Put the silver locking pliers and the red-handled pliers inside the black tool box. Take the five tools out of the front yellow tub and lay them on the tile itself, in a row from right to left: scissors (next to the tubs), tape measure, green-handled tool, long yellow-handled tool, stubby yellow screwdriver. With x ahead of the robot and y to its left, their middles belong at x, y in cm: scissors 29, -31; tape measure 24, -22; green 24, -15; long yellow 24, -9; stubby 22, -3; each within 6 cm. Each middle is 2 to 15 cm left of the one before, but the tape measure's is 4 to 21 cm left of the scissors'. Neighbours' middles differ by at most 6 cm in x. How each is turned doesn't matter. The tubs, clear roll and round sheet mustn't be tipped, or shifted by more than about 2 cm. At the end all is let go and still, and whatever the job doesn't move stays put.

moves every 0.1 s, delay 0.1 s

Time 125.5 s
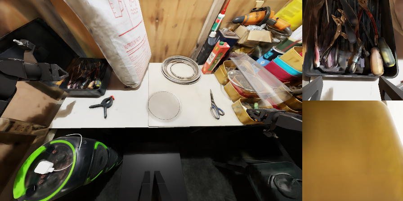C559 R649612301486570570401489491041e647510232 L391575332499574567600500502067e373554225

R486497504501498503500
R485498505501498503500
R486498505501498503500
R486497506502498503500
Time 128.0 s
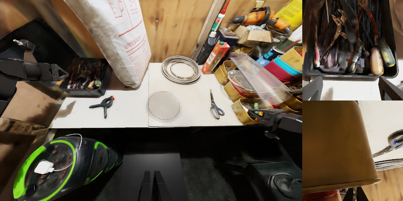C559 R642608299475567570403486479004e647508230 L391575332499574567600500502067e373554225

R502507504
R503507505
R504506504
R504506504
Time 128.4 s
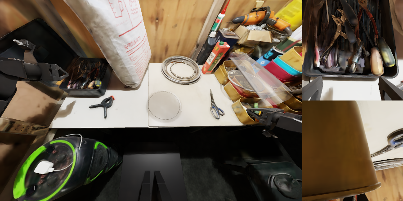C559 R641609300474567570404486478004e647509231 L391575332499574567600500502067e373554225

R504506504
R504507504
R504506502
R504506501
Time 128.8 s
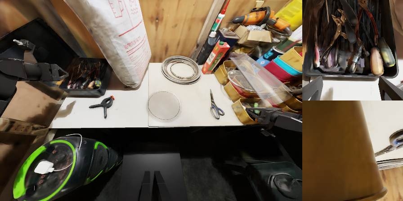C559 R641609302474566570404486478004e647510232 L391575332499574567600500502067e373554225

R504505500
R504505500
R504505500
R504505499
R503504499
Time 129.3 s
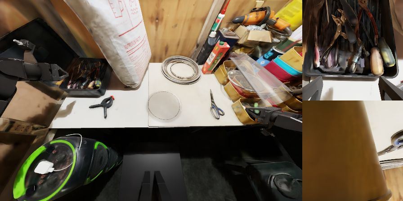C559 R641610302474566570403486478004e647510232 L391575332499574567600500502067e373554225

R502503499
R501503500
R500502499
R499502499
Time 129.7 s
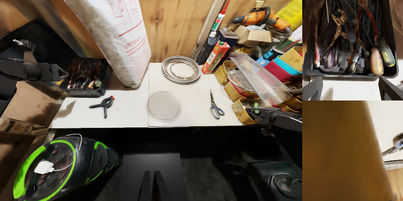C559 R642610302475567570403487478004e647510233 L391575332499574567600500502067e373554225

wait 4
R500502501
R500503502499500500500
R500505502
R500505503499499499500
R501505503
R502504503
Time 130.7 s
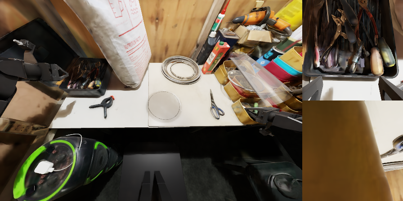C559 R641612303475567569403486478004e647511234 L391575332499574567600500502067e373554225

R503504502
R502504501
R502505500
R501504501
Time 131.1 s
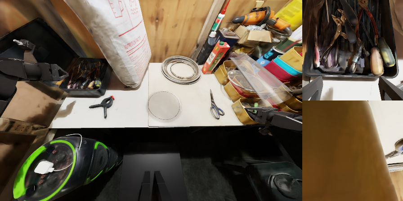C559 R642613303475568569403487478004e647512235 L391575332499574567600500502067e373554225

R501505501
R501504501
R501504500
R502502500
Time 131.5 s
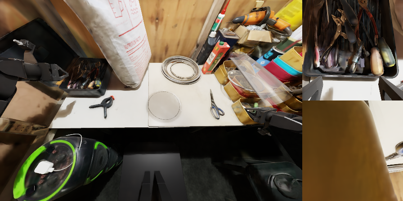C559 R641614303475568569403487477004e647512236 L391575332499574567600500502067e373554225

R502502500
R501501501
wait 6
R504499500500503500512
R507497500500506500512
R506498498499505499507
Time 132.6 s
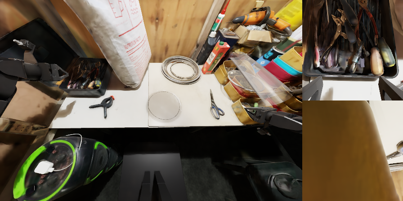C559 R642613304476567570403486480010e647513236 L391575332499574567600500502067e373554225

R503500496
R503500496
R503500496
R503500496
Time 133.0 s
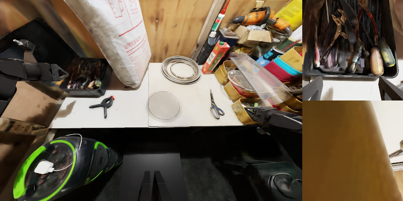C559 R642613305478567570403486482012e647512236 L391575332499574567600500502067e373554225

R503500496
R503500496
R503500496
R503500496
R503500496
R503500496
R503500496
R503500496
R505497493499504499513
R508495491499507499513
R506496491499505500511
R504498492499502500505
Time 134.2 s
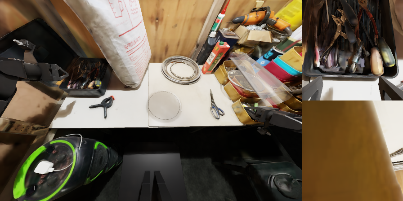C559 R643612304481567571402487487021e647512235 L391575332499574567600500502067e373554225

R503499493
R503499493
R503499493
R503499493
R503500493
R502501496
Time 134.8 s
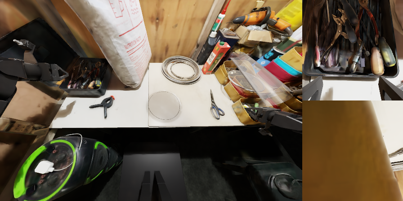C559 R644612303482568571402487488023e647511234 L391575332499574567600500502067e373554225

R501501498
hold
hold
R502499497500503500512
R503498495500505500512
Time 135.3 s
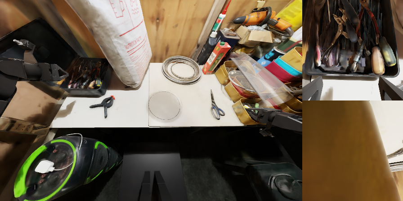C559 R644612302483568571401487489025e647510233 L391575332499574567600500502067e373554225

R503498494500506500509
R500500496500503500500
R498501498
hold
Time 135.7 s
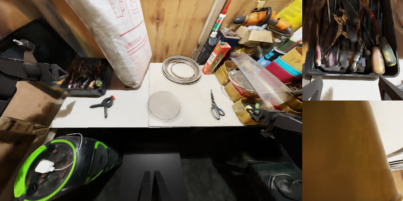C559 R646611301488568572401487495034e647509231 L391575332499574567600500502067e373554225

hold
R500501498
R501501496500501500500
R501501495
R501501495500502500500
R501501495
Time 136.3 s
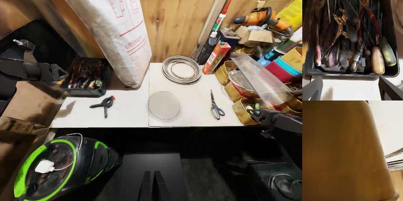C559 R646611300489568573401487496034e647509230 L391575332499574567600500502067e373554225

R501502494499502500500
R501502495
R500502497
R500502498
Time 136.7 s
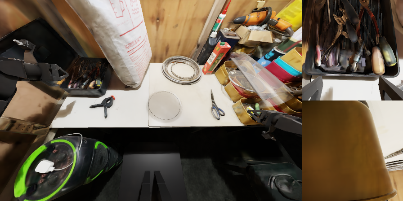C559 R647610299490568573401487498034e647508230 L391575332499574567600500502067e373554225

R500502498
R500502498
R499502498
R499502499
R499502499
R500502500
R500502500
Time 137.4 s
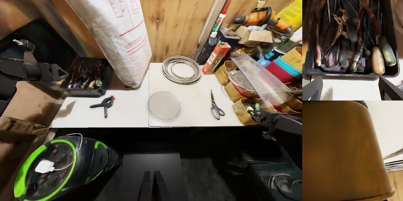C559 R647610299490568573401487499034e647508229 L391575332499574567600500502067e373554225

R500502500
R499502500
R499502500
R499500500
R500499499500499500500
R500498499500498500500
R501497499
R502495501501498500500
R502494502
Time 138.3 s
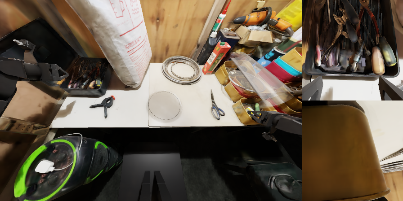C559 R646611297489569571401486498034e647508229 L391575332499574567600500502067e373554225

R503493503502498499500
R502492505503498499500
R503491506503498499500
R503491506503498499500
